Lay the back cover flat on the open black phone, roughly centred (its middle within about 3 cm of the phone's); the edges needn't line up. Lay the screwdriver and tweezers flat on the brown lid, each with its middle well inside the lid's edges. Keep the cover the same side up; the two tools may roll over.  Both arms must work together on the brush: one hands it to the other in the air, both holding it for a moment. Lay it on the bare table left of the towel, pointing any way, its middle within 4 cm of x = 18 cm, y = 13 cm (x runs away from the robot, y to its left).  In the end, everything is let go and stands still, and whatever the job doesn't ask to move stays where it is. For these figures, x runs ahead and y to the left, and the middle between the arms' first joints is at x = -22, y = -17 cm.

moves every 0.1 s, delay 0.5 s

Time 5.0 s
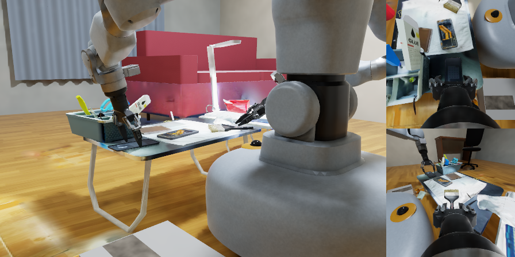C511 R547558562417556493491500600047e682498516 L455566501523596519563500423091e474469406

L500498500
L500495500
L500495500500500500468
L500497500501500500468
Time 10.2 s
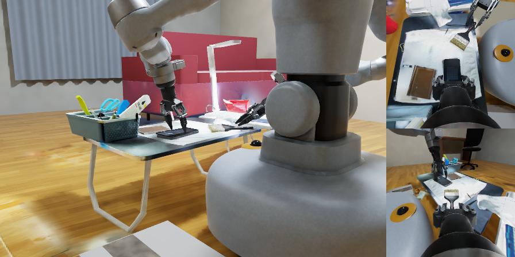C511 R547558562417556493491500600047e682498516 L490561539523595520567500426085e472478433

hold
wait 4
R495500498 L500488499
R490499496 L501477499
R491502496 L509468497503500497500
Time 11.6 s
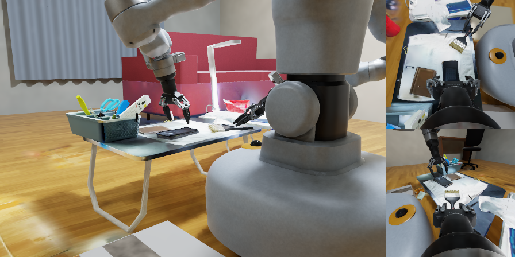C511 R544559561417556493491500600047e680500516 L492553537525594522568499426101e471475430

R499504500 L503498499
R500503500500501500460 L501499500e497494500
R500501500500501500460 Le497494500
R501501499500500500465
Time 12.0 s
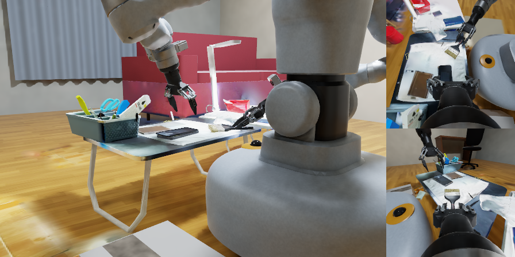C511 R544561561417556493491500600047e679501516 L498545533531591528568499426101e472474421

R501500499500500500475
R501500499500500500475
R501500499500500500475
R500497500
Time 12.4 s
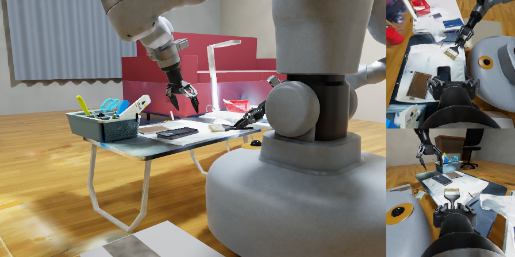C511 R543563561417556493492500600031e679501516 L499544533532590529568499427101e471473420

R500494500
R500491500
R501490500
R501491500
R501492500
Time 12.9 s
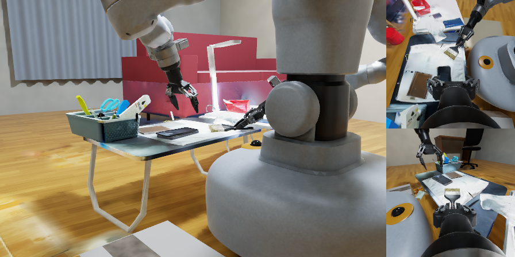C511 R543563561417556494492500600026e679501516 L499543533532590529568499426101e471472420

R501493500
R501493500
R501493500 Le497494500
R501495500 Le497493500
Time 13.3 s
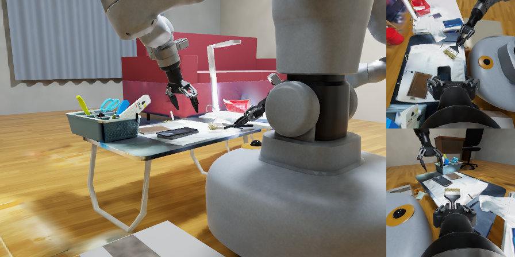C511 R543560561417556494492499600026e680501516 L499543533532590529568499426101e471472420

R501497500
hold
hold
hold
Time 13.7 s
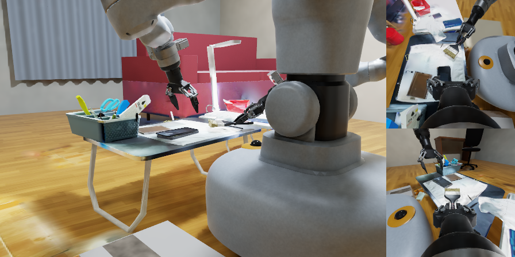C511 R543557561417556494492499600026e680500516 L499543533532590529568499426101e471472420

hold
hold
hold
hold
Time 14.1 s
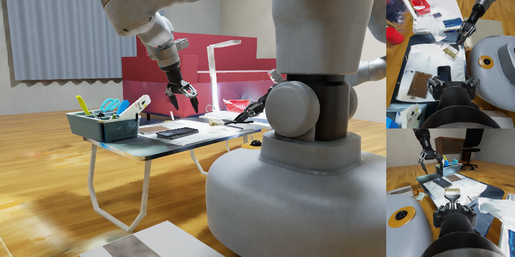C511 R543556561417556494492499600026e680500516 L499543533532591528568499426101e470470420

R497499493500496500490 L504500498501501499500
R494497487500493500490 L508500496502501498500
R488495481500488500490 L513501492503501496500
R485493476500485501490 L517501491504502495500
R484492476501484501490 L518501489505502495500
R485493475501484500490 L518501490505502494500
R484492476501484500490 L517501489504502494500
R484492478501485501490 L516501490503501495500
R489495487501490501490 L511501493502501497500
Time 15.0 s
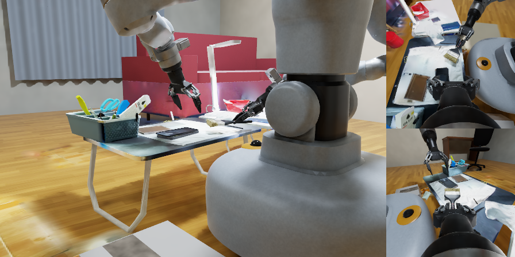C511 R541555554419556483479501598026e679500521 L503543531536588531566500425101e471470417

R491496489500492500490 L509501494502501498500
R492497487500492500490 L508500495502501497500
R491496488500493501490 L509501494502501497500
R492497490500494501490 L507501496e500494495
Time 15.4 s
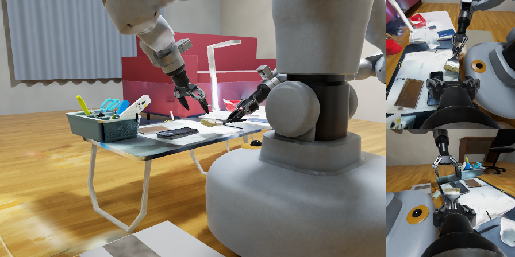C511 R535552543425556465458500591026e673501530 L510543528544582536564500423101e473470410

R494498493501495500490 L505501496501500499500e499494497
R495498495501496500490 L504500497
R495498495500497500490 L503501497500501499500
R495498495500497501490 L505501497500501498500
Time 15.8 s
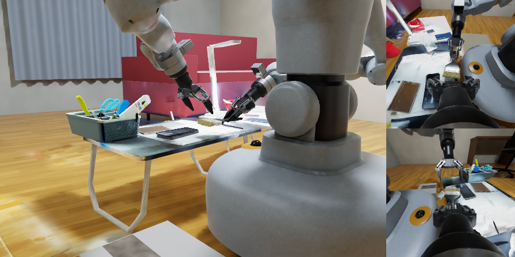C511 R532551538430556456447500585026e668503535 L513543525547579538563500422101e474470406

R496499495500497501490 L505502497
R496499495500497500490 L503502497501500498500
R496499495500497500490 L503501497
R496499497 L501502498
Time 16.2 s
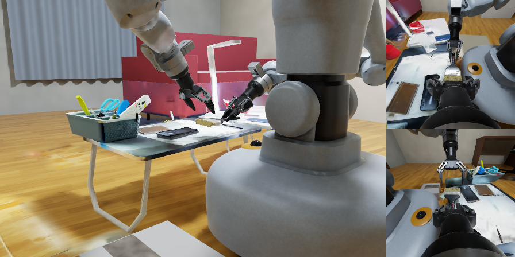C511 R531550535433556452441500581026e665503538 L515542524548578539563501422101e474468404

R498500499
hold
hold
L502505502
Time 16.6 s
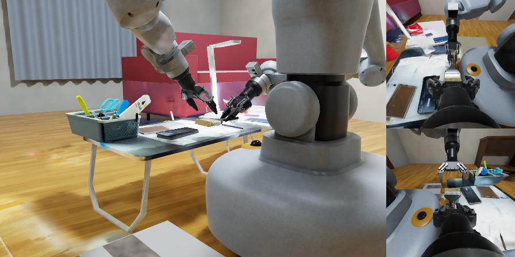C511 R530549533435556449438500579026e664504539 L517542524551576540562500421101e475468404

L504509504
L505512504
L505512503
L503508502
L501508500
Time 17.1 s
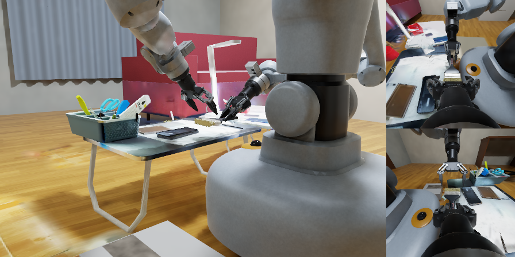C511 R529549533435556448438500578026e663504539 L517543524551576540562500421101e475468404

L499509500
L500509499
L499508499
L499505499
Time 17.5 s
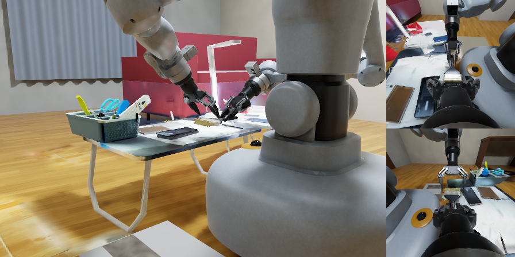C511 R529549533435556448437500578026e663504540 L519546525551576540562500421101e475471405

L500505499
L500506500
L500507499
L500505499499500500460
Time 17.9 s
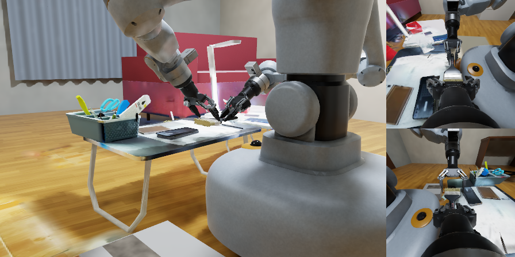C511 R529549533435556448437500578026e663504540 L519549525551576540562500421101e475472406

L500503499499500500460
L500501500500500500468
L499501500500500500481
L499501500500500500481
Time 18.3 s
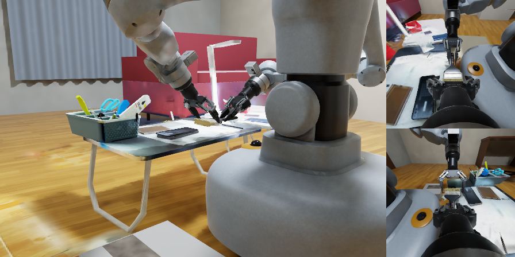C511 R529549533435556448437500578026e663504540 L519550525551576540562500421101e476472406

L499501500500500500481
hold
hold
hold
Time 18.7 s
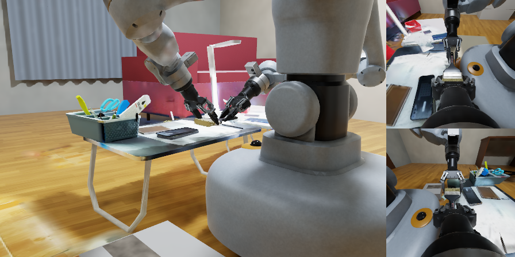C511 R529549533435556448437499578026e663504540 L519551525551576540562500421080e476472406

hold
R500499500500500500523
R500499500500500500523
R500500500500500500520
R500501501500500500507
hold
R500501502
R500501502
R500501502
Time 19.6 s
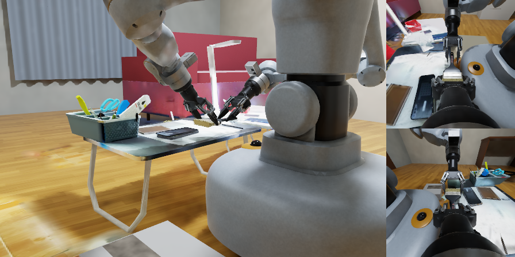C511 R529549532435556448437500578044e663504540 L519551525551576540562500421080e476473406

R503496504 L491499492
R505491506 L482500484
R506490507 L472501479500498501490
R506491506 L470501477500496500490
R506492505 L470501477499496500490
R504498513501503498479 L469502477499491501490
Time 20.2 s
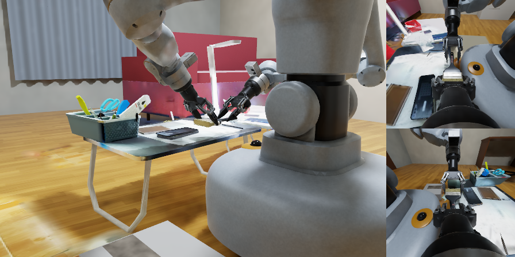C511 R529549532435555448437500578048e663504540 L519551525551576540562500421080e476472405

R502503521502505498479 L469500478500487500490
R501503518502504498484 L479501481500490500490e508484479
R501505525502506497495 L484500487500490500490e507487484
R500506534502508497500 L486499489500488500490
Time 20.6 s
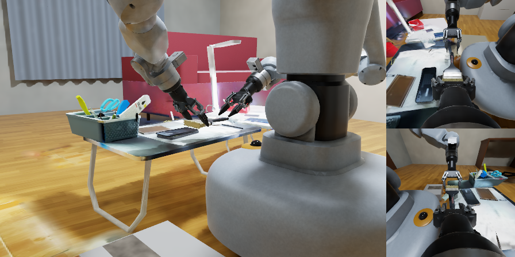C511 R531545534435555448437499578048e664503541 L509551517550576541564500423080e476465398

R500506536503508497500 L484500486499489500490
R500506536503508497500 L487500487499490500490
R500505538502509496500 L485500488500488500490
R501506536502509496500 L487500489500489500490
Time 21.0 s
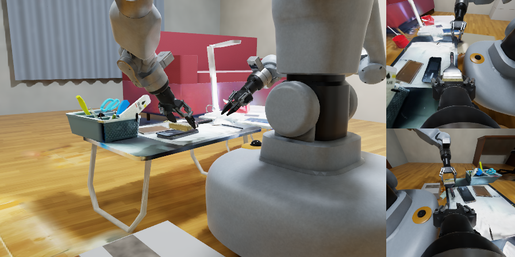C511 R532545541434558452441500581028e665502542 L498551510543576548575500434080e478457390

R500505536503508497500 L488501488500489500490
R500506537502508496500 L487500489500488500490
R500505536502508496500 L489501488499490500490
R499506536502508497500 L489500489500490500490
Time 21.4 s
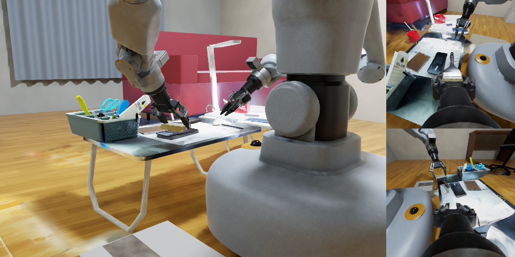C511 R532547554432562461450500587027e664501543 L491551505534576555585500447080e480450385

R498509537502508497500 L487500488500488500490
R498510535502508497500 L488501487499489500490
R494513525501505498500 L487501487500488500490
R492518518 L483501486500485500490
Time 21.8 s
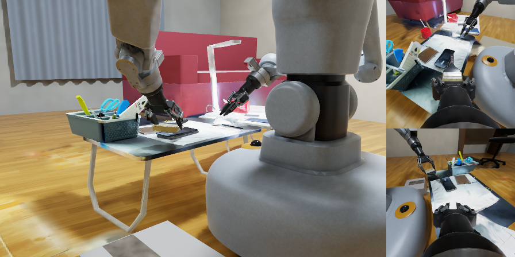C511 R532550568432567470460500592027e663501546 L484551501524576560593500463080e481441382

R494513509 L482504482499483499490
R499505504 L482505483500483499490
L483514484500484500490
L484523485499485500490
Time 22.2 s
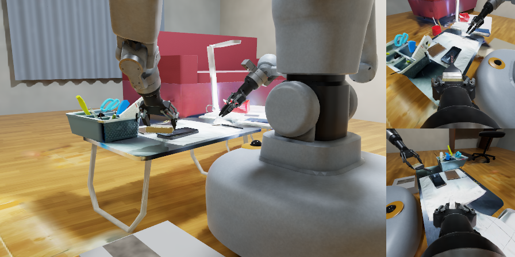C511 R532553581432570479470499595027e660501548 L478551497513576563598500480080e482435380

L492529490499492499490
L497530496
L498521498
L498512498
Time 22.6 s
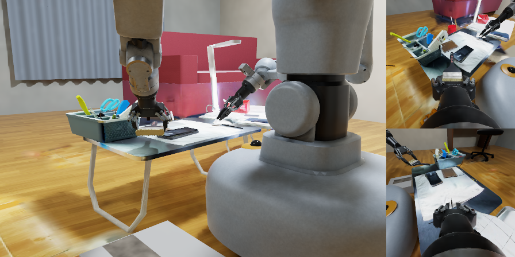C511 R530557584432570479471500596027e656502549 L469552491497576565600500504080e483430380

L498504499500500500523
L499502500500500500523
L499501500500500500519
L499501500500500500506
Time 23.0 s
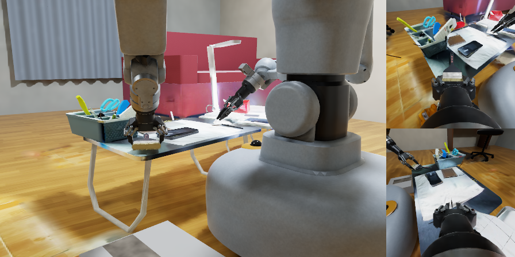C511 R530557584432570479471500596027e656502549 L467562488491577564599500514080e482436380

hold
hold
hold
L499489499
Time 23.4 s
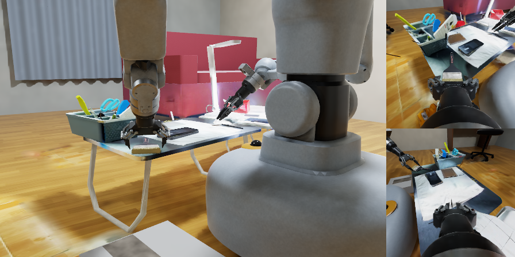C511 R530557584432570480471500596027e656502549 L466564488491577564599499514098e482438380

L500478499
L500472498504500501500
L502473497507500502500
L504481491505500501500
L505486492504500500500
L504489495
